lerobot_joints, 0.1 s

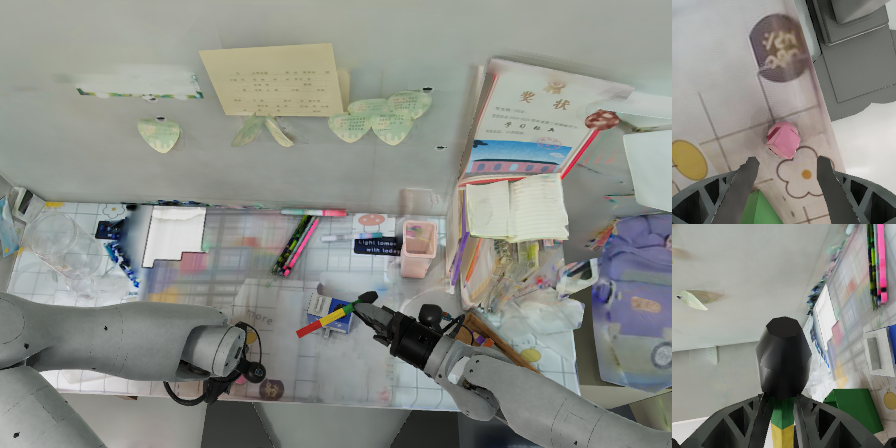R joints -39 -19 -10 -115 145 3 25, 365 -45 190, 52 84 -16, -16 -9 -98, 14. L joints -16 -43 56 -124 -31 39 -29, 262 182 63, 0 0 -100, -94 33 0, 40. Camera 66 -32 1227, 41 2 -91, 4 -100 -1
{"right_j1.pos": -38.9, "right_j2.pos": -18.6, "right_j3.pos": -9.9, "right_j4.pos": -115.1, "right_j5.pos": 145.3, "right_j6.pos": 3.2, "right_j7.pos": 24.7, "right_grip.pos": 17, "left_j1.pos": -15.7, "left_j2.pos": -42.9, "left_j3.pos": 56.3, "left_j4.pos": -123.6, "left_j5.pos": -30.8, "left_j6.pos": 38.7, "left_j7.pos": -28.7, "left_grip.pos": 49}

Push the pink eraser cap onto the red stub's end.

{"right_j1.pos": -38.9, "right_j2.pos": -18.6, "right_j3.pos": -9.9, "right_j4.pos": -115.1, "right_j5.pos": 145.3, "right_j6.pos": 3.2, "right_j7.pos": 24.7, "right_grip.pos": 0, "left_j1.pos": -13.5, "left_j2.pos": -43.3, "left_j3.pos": 55.6, "left_j4.pos": -122.6, "left_j5.pos": -32.0, "left_j6.pos": 39.5, "left_j7.pos": -26.8, "left_grip.pos": 48}
